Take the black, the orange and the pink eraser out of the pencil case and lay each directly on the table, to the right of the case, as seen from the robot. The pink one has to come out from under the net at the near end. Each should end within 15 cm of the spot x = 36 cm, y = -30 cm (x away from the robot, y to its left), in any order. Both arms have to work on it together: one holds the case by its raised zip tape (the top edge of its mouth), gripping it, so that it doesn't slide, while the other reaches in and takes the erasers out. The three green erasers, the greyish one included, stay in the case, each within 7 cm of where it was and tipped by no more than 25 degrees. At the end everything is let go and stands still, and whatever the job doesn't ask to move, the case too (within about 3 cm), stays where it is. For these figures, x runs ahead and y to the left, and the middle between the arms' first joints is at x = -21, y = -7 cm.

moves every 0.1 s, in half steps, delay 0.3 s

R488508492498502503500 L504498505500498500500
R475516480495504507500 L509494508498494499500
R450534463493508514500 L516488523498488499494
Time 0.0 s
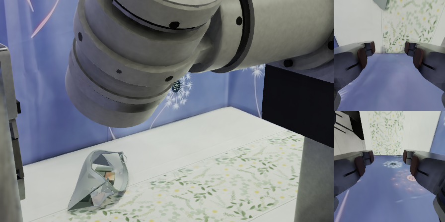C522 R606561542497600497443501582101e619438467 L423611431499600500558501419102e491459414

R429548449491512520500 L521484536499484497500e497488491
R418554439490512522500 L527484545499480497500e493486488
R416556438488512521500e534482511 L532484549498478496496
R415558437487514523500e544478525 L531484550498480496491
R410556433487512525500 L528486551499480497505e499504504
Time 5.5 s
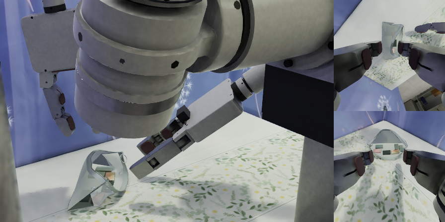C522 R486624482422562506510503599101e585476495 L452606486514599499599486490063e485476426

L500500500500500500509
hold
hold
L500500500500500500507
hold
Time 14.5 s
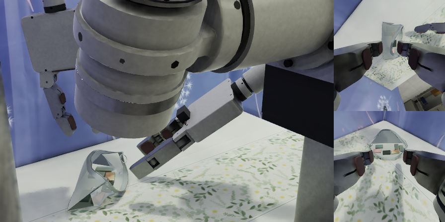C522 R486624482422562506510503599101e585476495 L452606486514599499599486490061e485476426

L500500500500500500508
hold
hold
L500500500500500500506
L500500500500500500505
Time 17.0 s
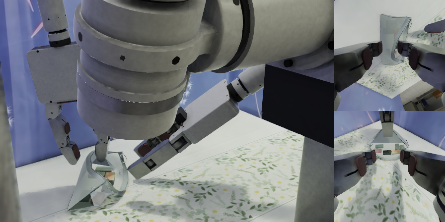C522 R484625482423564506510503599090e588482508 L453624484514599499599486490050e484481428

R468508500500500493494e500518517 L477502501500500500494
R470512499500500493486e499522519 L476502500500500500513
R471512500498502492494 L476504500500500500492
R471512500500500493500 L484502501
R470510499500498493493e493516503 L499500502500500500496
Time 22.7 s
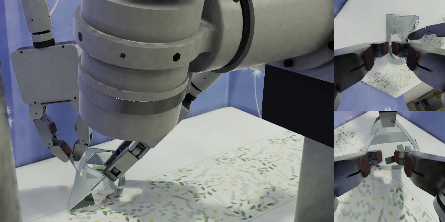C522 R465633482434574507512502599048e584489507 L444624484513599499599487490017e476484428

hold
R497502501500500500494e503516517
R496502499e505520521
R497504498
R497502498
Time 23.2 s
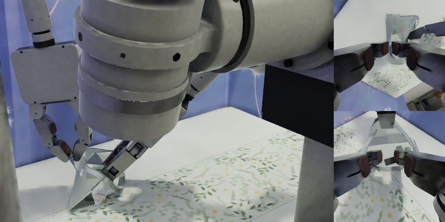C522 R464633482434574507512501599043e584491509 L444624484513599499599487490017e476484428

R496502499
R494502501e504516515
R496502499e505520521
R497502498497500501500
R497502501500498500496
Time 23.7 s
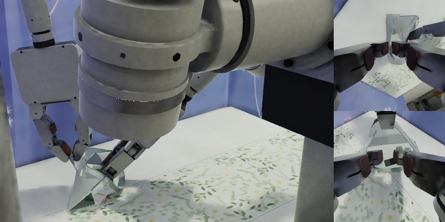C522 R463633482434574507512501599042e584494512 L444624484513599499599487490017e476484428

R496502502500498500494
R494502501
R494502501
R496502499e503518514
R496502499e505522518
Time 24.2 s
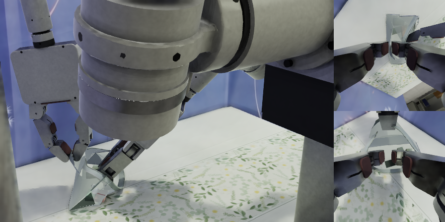C522 R462634482433574506512502599034e585497514 L444624484513599499599487490017e476484428

R497504498
R497502501
R497500501500500500493
R496500499
R496502499500498500505e504520515
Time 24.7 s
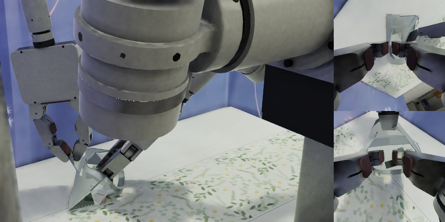C522 R461634482433574506511502599034e585501516 L444624484513599499599487490017e476484428

R496502499e506524519
R496504499
R496504499
R494502501
hold
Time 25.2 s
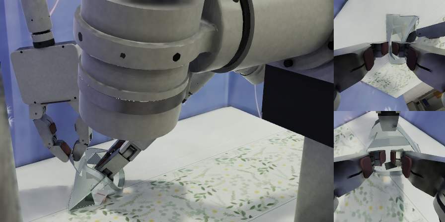C522 R460634482433574506510501599027e586503518 L444624484513599499599487490017e476484428

R496500499500500500496e505520513
R496502499500500500493e506524516
R497504498
R496502499
R494502501
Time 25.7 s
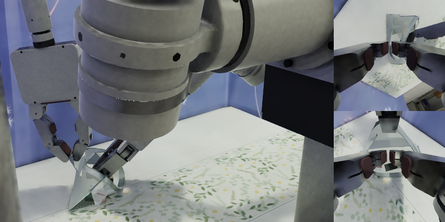C522 R458634482433574506510501599020e586505519 L444624484513599499599487490017e476484428

R494502501
R496502499e505518511
Re507522515
R497502498
R496504499
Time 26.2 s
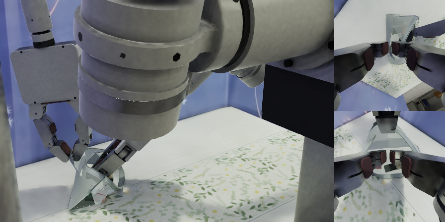C522 R457635483433574506511501599022e586507519 L444624484513599499599487490017e476484428

R497504498
R497502501498498499495
R496502499e505518511
R494502501e505524511
R497506501
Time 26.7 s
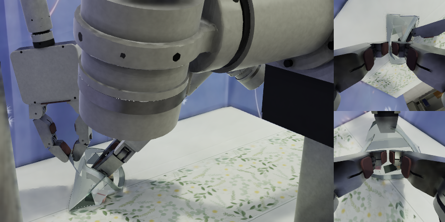C522 R457636483433574506511502599018e586511520 L444624484513599499599487490017e476484428

R497504501
R497504501
R496504499
R497506501e503522507
R498504499e506524509
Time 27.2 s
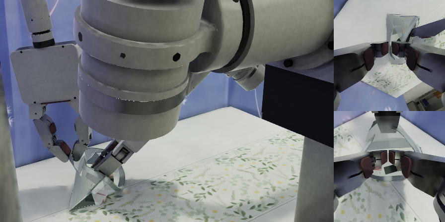C522 R456636483433574505510502599017e587514522 L444624484513599499599487490017e476484428

R499506497
hold
R497504501
R497504501
R500504500e504518508
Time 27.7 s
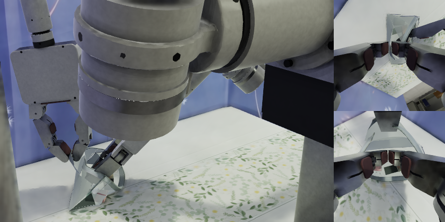C522 R455637482434575505510502599017e587517522 L444624484513599499599487490017e476484428

R501504498e506522509
R501506498
hold
R500504500
R498504499
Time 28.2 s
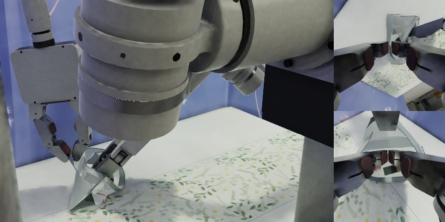C522 R455638483433574505510502599017e587520523 L444624484513599499599487490017e476484428

hold
R500504500e505520506
R499504502e507522507
R501506498
R500504500
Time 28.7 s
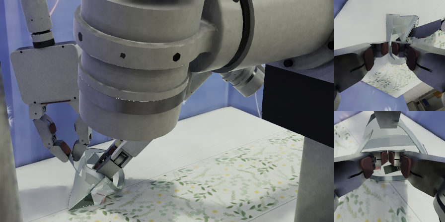C522 R455639482433575505510502600017e588521523 L444624484513599499599487490017e476484428

R500504500
R500500500
R500500500
hold
hold
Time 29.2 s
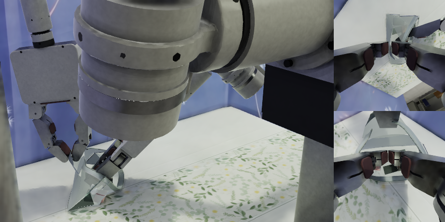C522 R455639483433574505510502599017e588524524 L444624484513599499599487490017e476484428

R499498502
R497498505
R495498507
R495498507
R498498503
Re504510505
Re504510505
hold
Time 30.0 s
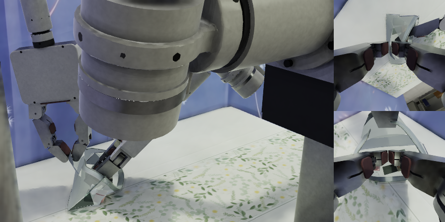C522 R454640483434575505510503599017e588524524 L444624484513599499599487490017e476484428

R500502500
R500504500
hold
R500504500
R500504500
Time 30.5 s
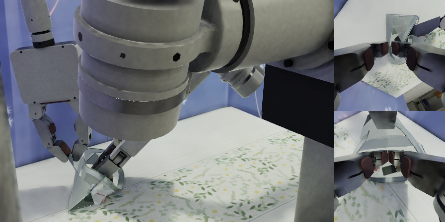C522 R454639484433574505510502600017e589525524 L444624484513599499599487490017e476484428

hold
R500504500
R500504500
hold
R500500500
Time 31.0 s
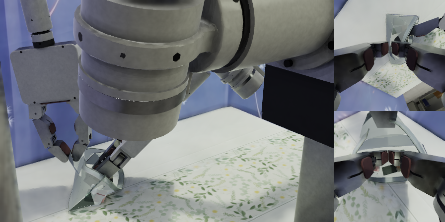C522 R454640484433574505510502600017e589525524 L444624484513599499599487490017e476484428

hold
R500498500
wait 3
R506496499
R509494497
R517494500
R524496497
R527498499
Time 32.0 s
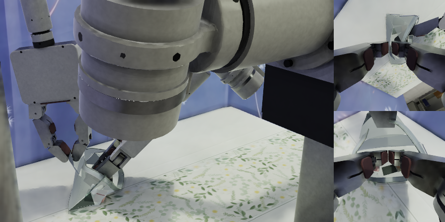C522 R454640484433574505510502599017e589526525 L444624484513599499599487490017e476484428

R529500500
R529500503
R528498502
R528498502
R529498500
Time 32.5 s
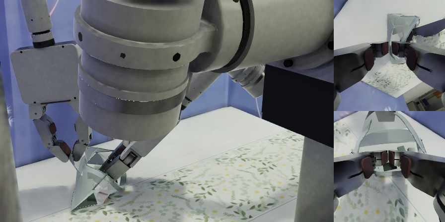C522 R461639483433574505510502599017e592525528 L444624484513599499599487490017e476484428

R529500500
R530502499
R529500500
R527500499
R528502498
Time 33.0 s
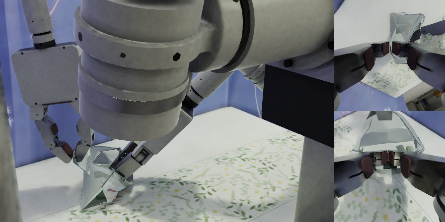C522 R467638484433574505510502599017e596524532 L445625484514599498598486490017e476485428

R528502498
R529500500
R529500500
R522500500
R516502499
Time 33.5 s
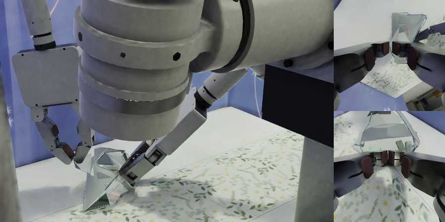C522 R475638483433574505510502599017e599524536 L445626483514599498598486490017e476485429

R508498498e500486500
R503492499e497480498
R502486501502500504511
R504480501502500508511
R510484500500500514535
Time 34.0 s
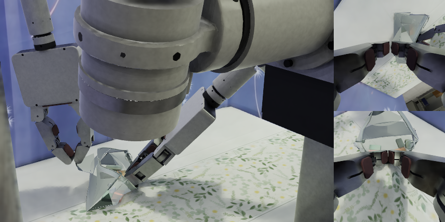C522 R479638483433574506510502599017e601524537 L445626483514599498598486490017e476485429

R514490500501500520531e533542523
R517500500501500513523e524530514
R512500501502498508511
R504498501
hold
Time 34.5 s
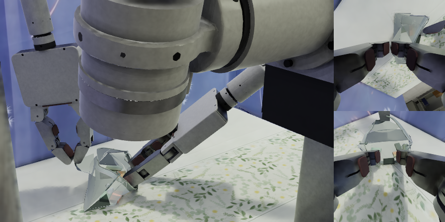C522 R481634483425566506510502599063e605528540 L445626483514599498598486490017e476485429

hold
hold
hold
hold
hold
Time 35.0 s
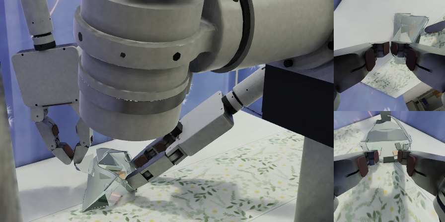C522 R482634483423564506509502600070e608531542 L445626483514599498598486490017e476485429

hold
hold
hold
hold
hold
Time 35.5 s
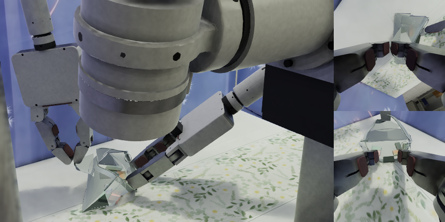C522 R482634483423564506509502600070e608531542 L445626483514599498598486490017e476485429

hold
hold
hold
hold
hold
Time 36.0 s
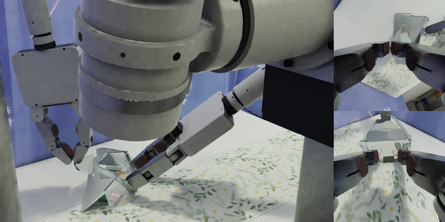C522 R482634483423564506509502600071e608531542 L445626483514599498598486490017e476485429

hold
hold
hold
hold
hold
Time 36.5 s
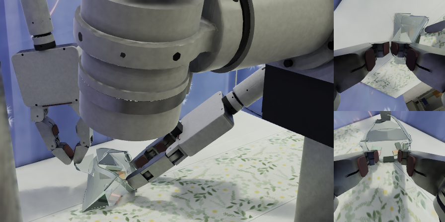C522 R482634483423564506509502600071e608531542 L445626483514599498598486490017e476485429

hold
hold
hold
hold
hold
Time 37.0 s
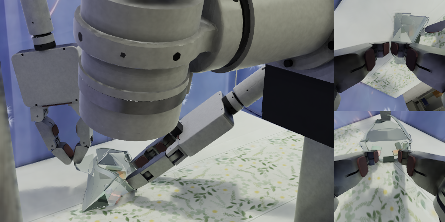C522 R482634483423564506509502600071e608531542 L445626483514599498598486490017e476485429

hold
hold
hold
hold
hold
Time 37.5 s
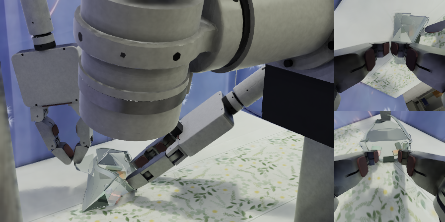C522 R482634483423564506509502600071e608531542 L445626483514599498598486490017e476485429

hold
hold
hold
hold
hold
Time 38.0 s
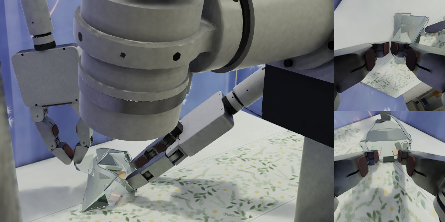C522 R482634483423564506509502600071e608531542 L445626483514599498598486490017e476485429

hold
hold
hold
hold
hold
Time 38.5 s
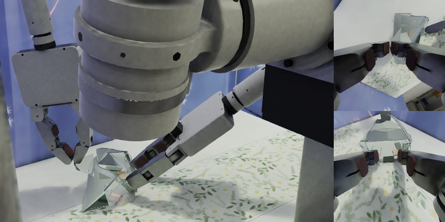C522 R482634483423564506509502600071e608531542 L445626483514599498598486490017e476485429

hold
hold
hold
hold
hold
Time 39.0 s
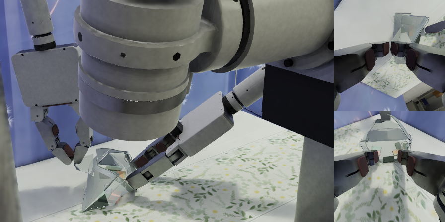C522 R482634483423564506509502600070e608531542 L445626483514599498598486490017e476485429

hold
hold
hold
hold
hold
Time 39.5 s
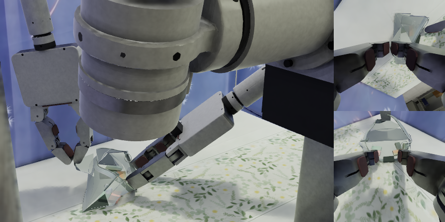C522 R482634483423564506509502600071e608531542 L445626483514599498598486490017e476485429

hold
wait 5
Re486472493
Re471446485
Re468438480
Re466436475
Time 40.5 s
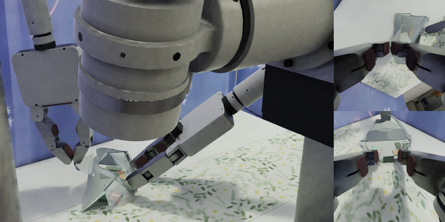C522 R483634483423564506509502600071e607530541 L445626483514599498598486490017e476485429

Re465428469
R501500506e463424462
R501502506e462422457
R500502507e461422451
R502502508e461422447
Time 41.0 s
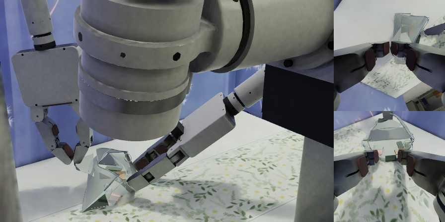C522 R483634481423564505509503600071e601518537 L445626483514599498598486490017e476485429

R503502509e462424442
R502502508e464426436
R502500508e464430432
R502500508e465434427
R502502508e467438424
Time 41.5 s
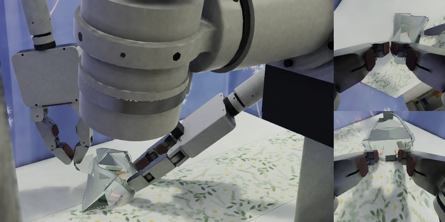C522 R483634481423564505509503600071e594505528 L445626483514599498598486490017e476485429

R502502508e468442420
R502500508e470444416
R502500508
R500500507
R501502506
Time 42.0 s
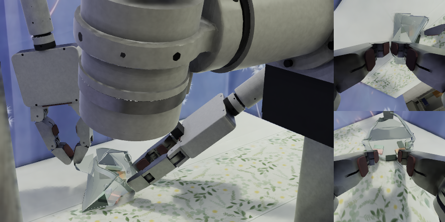C522 R483634481424564505509503600071e587494516 L445626483514599498598486490017e476485429

R501500506
hold
hold
hold
hold
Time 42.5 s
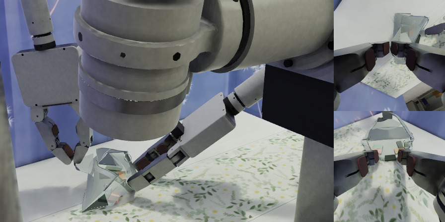C522 R483634482424564505509503600071e585490510 L445626483514599498598486490017e476485429

hold
hold
hold
hold
hold
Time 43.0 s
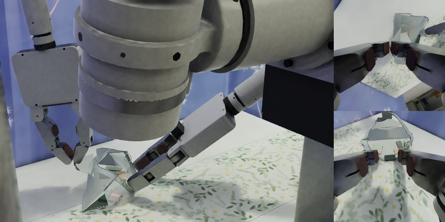C522 R483634482424564505509503600071e585489509 L445626483514599498598486490017e476485429

hold
hold
hold
hold
hold
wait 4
